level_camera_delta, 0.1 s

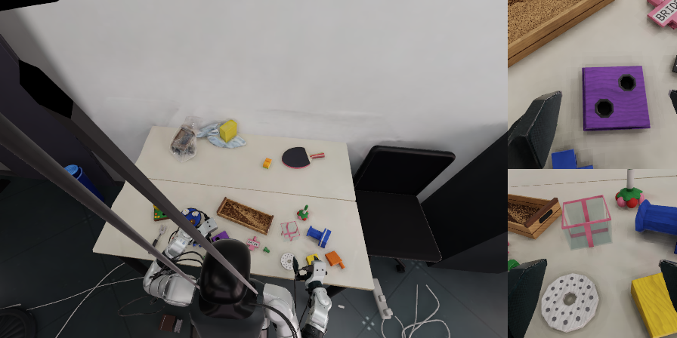R 230 926 283, -13 31 94, 98 17 8, 83. L -127 949 381, 63 71 31, 50 -6 -86, 83. Camera 1012, 2 79 62, 100 -3 0

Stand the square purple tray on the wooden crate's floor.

L502508489500496512500
